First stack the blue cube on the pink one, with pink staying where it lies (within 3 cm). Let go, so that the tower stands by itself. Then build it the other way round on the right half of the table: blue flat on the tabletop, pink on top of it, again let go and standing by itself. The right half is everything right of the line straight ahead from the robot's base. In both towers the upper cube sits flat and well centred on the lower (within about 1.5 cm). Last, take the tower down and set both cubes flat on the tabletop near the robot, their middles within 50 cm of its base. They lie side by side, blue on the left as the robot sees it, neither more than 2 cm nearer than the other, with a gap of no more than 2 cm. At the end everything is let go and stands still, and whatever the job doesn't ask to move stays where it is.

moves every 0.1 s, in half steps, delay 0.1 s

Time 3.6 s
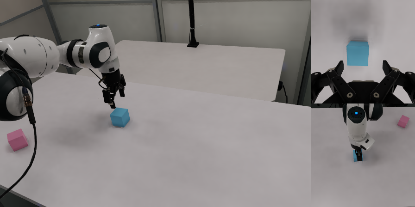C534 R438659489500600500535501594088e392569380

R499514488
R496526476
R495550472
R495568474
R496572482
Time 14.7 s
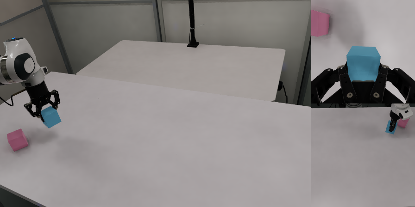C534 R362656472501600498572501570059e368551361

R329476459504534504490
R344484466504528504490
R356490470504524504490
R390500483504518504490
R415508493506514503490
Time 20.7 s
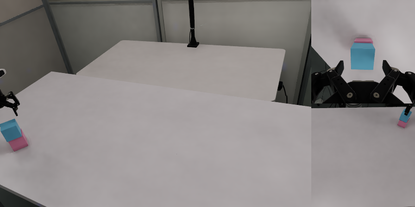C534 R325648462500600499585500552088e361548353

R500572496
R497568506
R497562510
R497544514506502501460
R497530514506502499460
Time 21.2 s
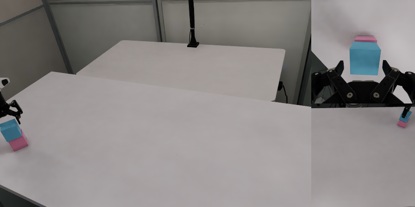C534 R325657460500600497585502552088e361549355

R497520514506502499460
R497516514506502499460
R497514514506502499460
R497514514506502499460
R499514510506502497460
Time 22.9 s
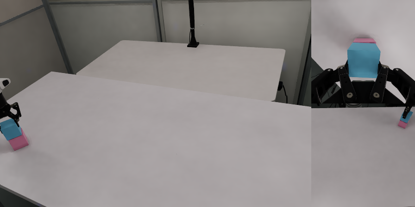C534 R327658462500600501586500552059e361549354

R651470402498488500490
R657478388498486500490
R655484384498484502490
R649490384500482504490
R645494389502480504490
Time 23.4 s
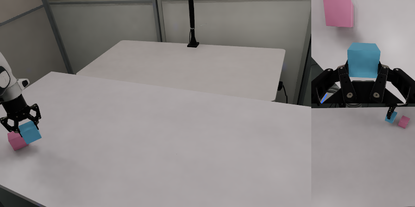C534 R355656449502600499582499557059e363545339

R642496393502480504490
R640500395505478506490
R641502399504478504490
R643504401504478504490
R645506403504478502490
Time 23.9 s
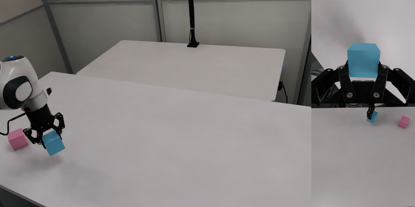C534 R387659429500600498575501566059e365544324

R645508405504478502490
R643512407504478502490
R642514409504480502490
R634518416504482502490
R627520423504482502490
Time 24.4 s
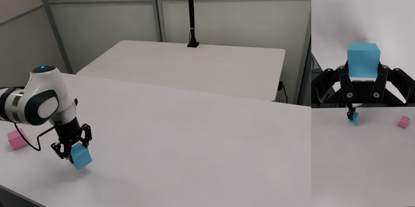C534 R413663414500600498569501573059e367545319

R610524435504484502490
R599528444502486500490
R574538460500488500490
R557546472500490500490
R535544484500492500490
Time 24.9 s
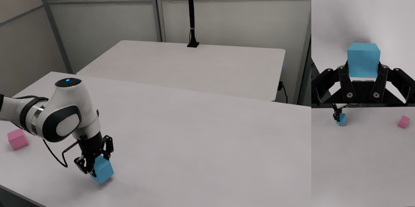C534 R432668402500600500564500577059e369545319

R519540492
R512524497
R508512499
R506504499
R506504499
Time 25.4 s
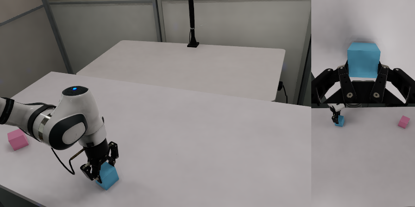C534 R435674401500600499563500578059e372545323

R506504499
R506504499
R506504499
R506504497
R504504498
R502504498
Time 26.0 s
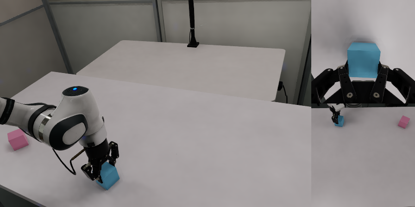C534 R436674401501600500561500579059e372545323

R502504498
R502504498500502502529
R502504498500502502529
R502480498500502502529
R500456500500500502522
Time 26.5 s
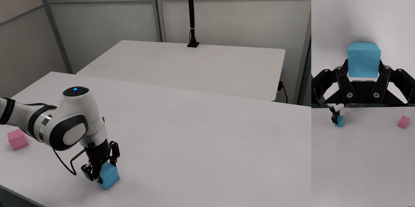C534 R436674401501600500562500579073e372545323

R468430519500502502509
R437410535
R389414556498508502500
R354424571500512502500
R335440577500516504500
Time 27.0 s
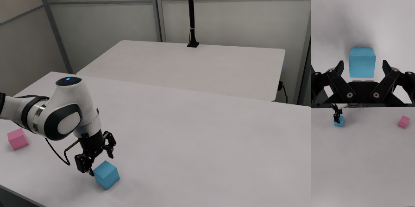C534 R430666407501600500562499579088e370545320

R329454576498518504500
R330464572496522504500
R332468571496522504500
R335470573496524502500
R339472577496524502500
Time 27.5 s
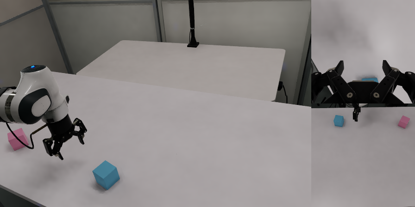C534 R397661424501600502569498572088e366545320

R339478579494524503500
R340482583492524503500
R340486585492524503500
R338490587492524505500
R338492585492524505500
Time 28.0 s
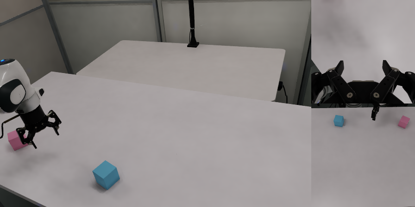C534 R372660438501600504576497565088e364544328

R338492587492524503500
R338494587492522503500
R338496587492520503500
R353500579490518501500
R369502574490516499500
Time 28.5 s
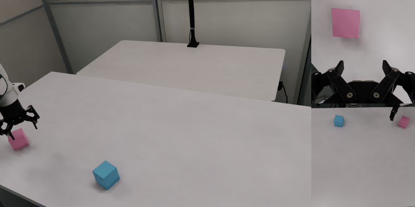C534 R342661454499600504582499557088e363546345

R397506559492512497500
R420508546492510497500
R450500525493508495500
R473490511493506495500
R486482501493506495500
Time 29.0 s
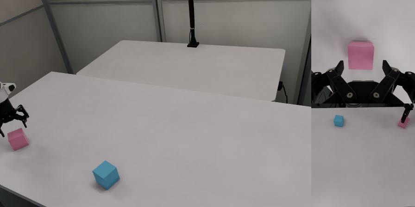C534 R326666465498600502585501553088e361551359

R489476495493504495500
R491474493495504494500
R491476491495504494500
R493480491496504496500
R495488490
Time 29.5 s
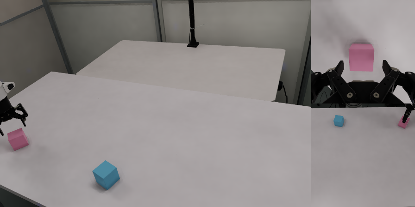C534 R325664465499600501586500552088e361551360

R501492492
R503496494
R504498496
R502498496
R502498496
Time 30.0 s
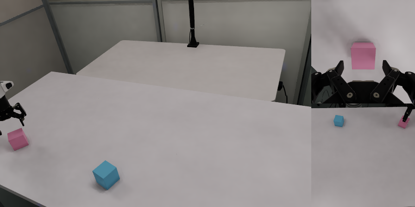C534 R325663465500600500586501551088e360551360

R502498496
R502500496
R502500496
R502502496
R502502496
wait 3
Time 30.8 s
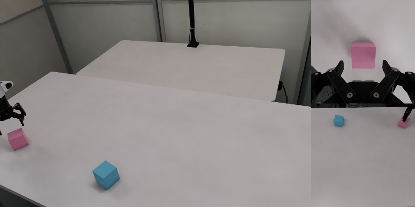C534 R325663464500600499586500551088e360551360

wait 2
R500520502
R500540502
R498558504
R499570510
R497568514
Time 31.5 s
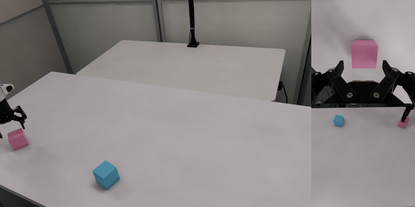C534 R325667462500600499586500551088e360551360

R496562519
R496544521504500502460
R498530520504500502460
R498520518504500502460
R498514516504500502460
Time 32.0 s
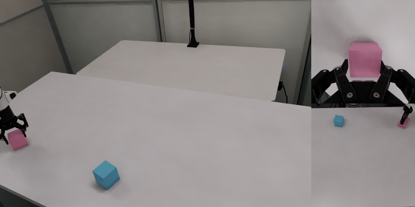C534 R325674462500600499586501551065e360553364

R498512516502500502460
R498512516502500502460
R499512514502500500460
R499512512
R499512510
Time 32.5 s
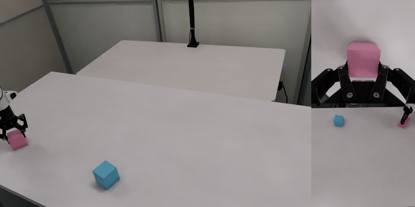C534 R325674463500600500586500552060e360553364

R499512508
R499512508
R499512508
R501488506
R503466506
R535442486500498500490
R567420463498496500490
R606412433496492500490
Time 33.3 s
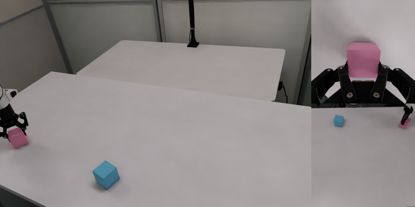C534 R327672465500600502586499551060e361552362

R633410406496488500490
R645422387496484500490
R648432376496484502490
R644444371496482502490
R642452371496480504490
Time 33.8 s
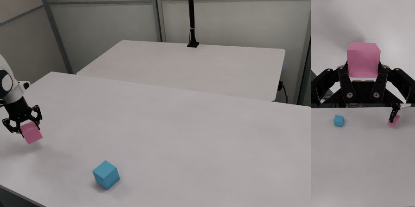C534 R352660454501600502582498557060e364546345

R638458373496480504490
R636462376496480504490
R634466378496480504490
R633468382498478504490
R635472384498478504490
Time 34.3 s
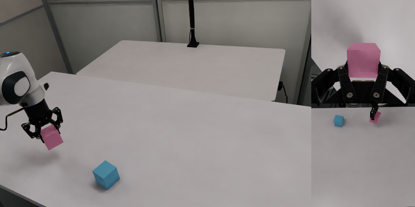C534 R382656437501600501576499564060e365544327

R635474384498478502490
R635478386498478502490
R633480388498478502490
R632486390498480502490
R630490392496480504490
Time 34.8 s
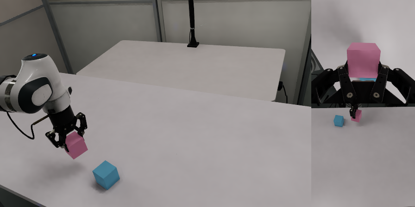C534 R411653419501600501569498572060e366545316

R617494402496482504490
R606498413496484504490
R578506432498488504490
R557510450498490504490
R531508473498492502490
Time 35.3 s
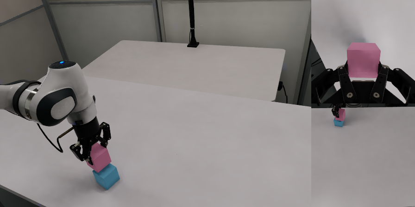C534 R433655404500600501564499577060e367546312

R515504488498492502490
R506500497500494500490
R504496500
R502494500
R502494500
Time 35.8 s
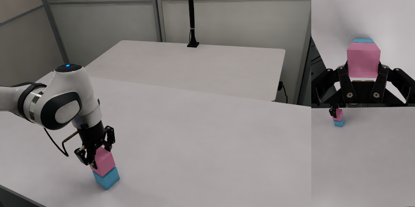C534 R436656401500600500563500578060e368546313

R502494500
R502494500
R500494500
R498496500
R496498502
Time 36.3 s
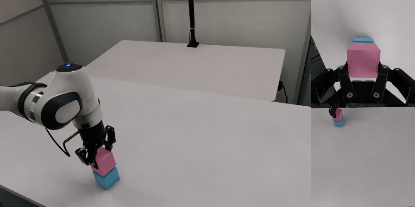C534 R436656401500600500562500579060e368546313

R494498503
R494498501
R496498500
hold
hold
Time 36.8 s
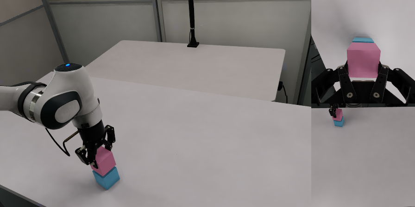C534 R436656401500600500561500579060e368546313

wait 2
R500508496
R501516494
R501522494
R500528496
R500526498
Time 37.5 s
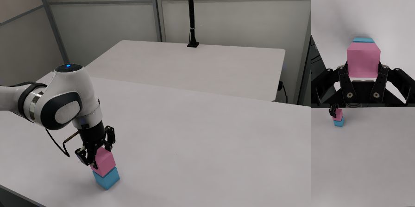C534 R436656401500600500562500578060e368546313

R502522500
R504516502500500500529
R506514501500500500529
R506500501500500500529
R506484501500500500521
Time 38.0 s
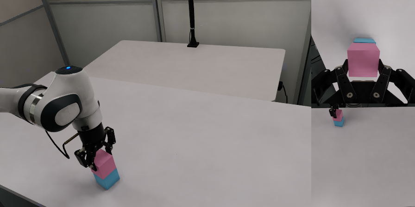C534 R436658400500600500562500579080e368546313

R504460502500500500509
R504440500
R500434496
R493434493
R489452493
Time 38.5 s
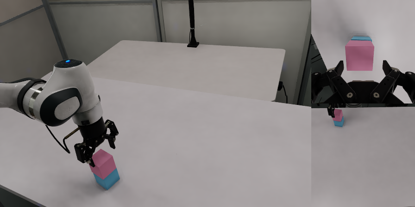C534 R438652401501600501562499578088e367546312

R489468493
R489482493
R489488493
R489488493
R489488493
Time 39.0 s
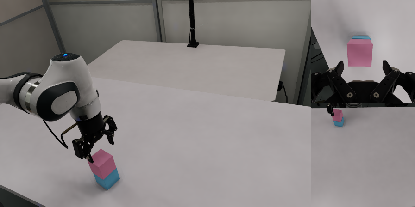C534 R437648401501600501562498578088e366546310

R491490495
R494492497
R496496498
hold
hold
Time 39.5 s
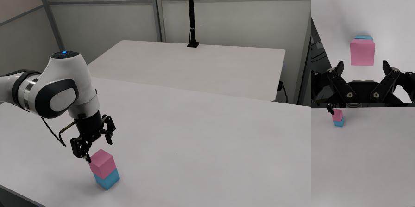C534 R436647400500600500562500579088e366546309

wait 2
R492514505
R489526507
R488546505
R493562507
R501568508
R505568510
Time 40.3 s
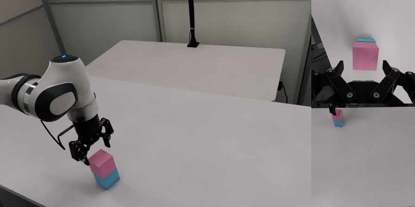C534 R434651400499600499561502580088e366546310

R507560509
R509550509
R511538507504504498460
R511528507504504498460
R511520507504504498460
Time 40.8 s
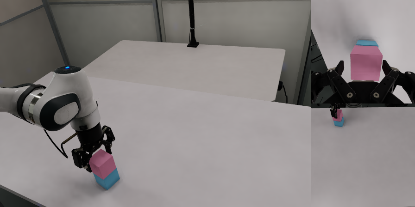C534 R434658400499600498561502580071e368546313

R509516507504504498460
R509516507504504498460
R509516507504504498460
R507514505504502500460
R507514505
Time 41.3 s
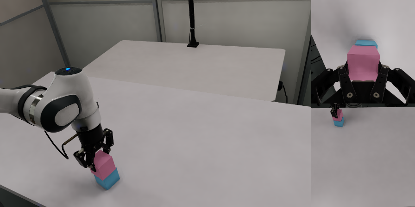C534 R434659401499600499561502579060e368546314

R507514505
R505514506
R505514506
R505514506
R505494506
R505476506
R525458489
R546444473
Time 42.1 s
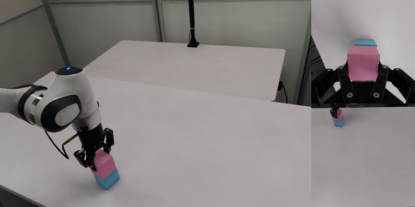C534 R435658401499600500562500578060e368546313

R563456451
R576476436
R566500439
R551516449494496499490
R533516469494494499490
